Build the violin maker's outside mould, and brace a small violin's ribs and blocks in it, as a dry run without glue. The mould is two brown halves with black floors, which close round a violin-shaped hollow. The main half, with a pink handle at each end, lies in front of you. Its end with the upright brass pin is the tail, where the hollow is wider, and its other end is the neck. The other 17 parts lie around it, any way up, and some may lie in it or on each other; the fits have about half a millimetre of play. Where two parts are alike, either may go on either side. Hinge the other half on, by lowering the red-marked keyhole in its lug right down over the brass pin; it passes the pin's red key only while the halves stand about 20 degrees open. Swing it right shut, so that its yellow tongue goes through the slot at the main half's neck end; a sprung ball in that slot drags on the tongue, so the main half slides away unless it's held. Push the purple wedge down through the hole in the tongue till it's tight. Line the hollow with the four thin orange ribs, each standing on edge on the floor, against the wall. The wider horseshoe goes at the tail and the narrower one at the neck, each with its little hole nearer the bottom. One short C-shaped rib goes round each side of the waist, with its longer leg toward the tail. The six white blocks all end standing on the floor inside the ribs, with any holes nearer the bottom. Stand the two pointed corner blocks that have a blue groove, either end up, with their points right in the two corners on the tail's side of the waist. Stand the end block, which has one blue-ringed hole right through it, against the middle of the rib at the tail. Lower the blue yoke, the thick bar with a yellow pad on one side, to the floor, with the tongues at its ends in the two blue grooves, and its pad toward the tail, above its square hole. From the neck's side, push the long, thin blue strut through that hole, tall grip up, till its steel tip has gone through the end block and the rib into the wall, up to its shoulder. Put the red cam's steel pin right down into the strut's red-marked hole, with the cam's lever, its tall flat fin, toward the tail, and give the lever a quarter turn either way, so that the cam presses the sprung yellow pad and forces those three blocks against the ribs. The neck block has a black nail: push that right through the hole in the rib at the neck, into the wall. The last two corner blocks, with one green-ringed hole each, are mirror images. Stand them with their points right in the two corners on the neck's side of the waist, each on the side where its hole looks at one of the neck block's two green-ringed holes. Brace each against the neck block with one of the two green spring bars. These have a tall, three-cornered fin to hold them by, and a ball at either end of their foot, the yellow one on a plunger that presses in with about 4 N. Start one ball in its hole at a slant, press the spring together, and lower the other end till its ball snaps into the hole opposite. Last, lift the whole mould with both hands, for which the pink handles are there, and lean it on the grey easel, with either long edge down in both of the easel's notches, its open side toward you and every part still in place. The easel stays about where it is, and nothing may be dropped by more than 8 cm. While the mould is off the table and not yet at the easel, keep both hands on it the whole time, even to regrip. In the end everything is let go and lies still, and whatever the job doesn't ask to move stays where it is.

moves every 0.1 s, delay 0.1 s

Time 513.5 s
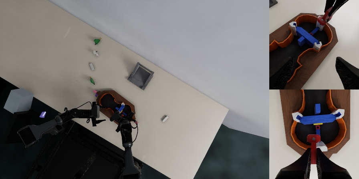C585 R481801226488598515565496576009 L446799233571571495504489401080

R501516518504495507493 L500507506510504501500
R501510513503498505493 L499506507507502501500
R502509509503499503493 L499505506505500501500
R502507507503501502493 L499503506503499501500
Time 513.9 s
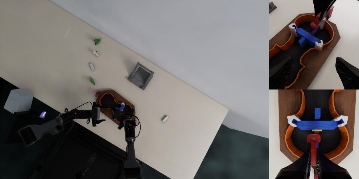C585 R480806230480597514559500580009 L446800233570571497498498400080

R503508506503501501493 L499503506502498501500
R503509504 L499502505
R504510503 L499502505
R503510503 L499502505
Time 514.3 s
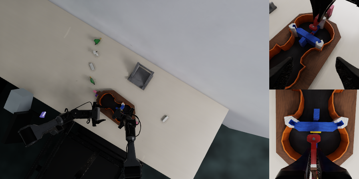C585 R480809231480597515558499581009 L446800233570571497497499400080

R503509503 L499502505
R503506502 L499502505
R503503502 L499502505
R503502502 L499502504
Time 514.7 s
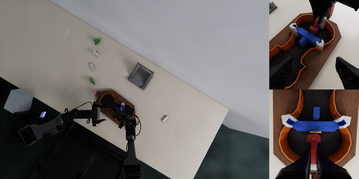C585 R480811231480597515558499581009 L446800234570571498498499400080

R503501502 L499502504
R503501502 L499502503
R503501502 L499502503
R503501502 L499501503
R503501502 L500501503
R502501502 L500501503
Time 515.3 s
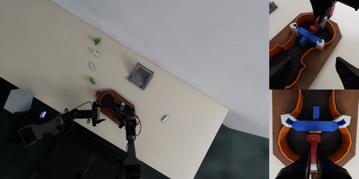C585 R481811231480597516559499581009 L446800234570571498498499400080

L500501504
L500501504
L500501504
L500501504
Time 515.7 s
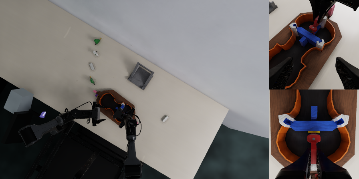C585 R481811231479596517560499580009 L446801234570571498498499400080

L500501504
L500500504
L500500504
L500500504
L500500504
L500500504
L500500504
L500500504
L500500503
L500500503
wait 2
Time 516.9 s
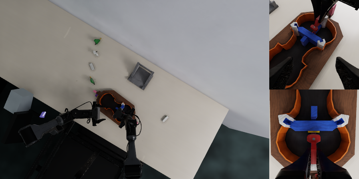C585 R481812231479596517560499580009 L446801234570572499499500400080

hold
R500502500
R500505501
R500507501499500501493
R500507501
R500507500
R499505500
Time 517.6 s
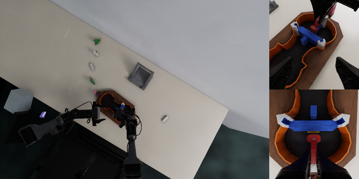C585 R481813232479596517560499580009 L446801234570572499499500400080

R500505500
R500505500
R500505499
R500505499
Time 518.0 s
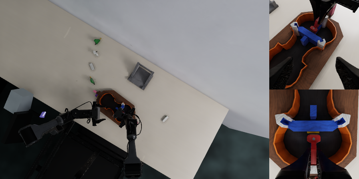C585 R481813232479596517560499580009 L446801234570572499499500400080

R500506499
R498505500499500498493
R497505500497499497493
R496504500496499495493
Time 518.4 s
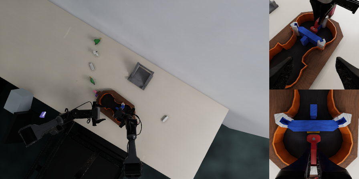C585 R481814232479596517560499580009 L446801234570572499499500400080

R497504501495499494493
R498503501495499494493
R498502501496499494493
R499503500497499496493
